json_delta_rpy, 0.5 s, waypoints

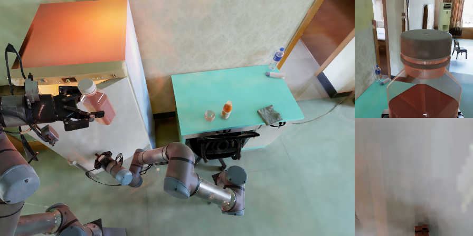R 412 284 171, 76 50 -41, 55 -83 0, 0. L 246 63 853, 5 -91 -40, -100 -6 0, 68. Camera -138 -43 1331, 47 -17 -86, -35 -94 0

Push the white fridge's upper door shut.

{"right": {"position": {"x": 21.4, "y": 32.1, "z": 1.1}, "rotation": {"roll": 0.0, "pitch": 0.0, "yaw": -4.4}}, "left": {"position": {"x": -0.1, "y": 0.2, "z": 0.1}, "rotation": {"roll": 0.0, "pitch": 0.0, "yaw": 0.1}, "grip": 0.33}}
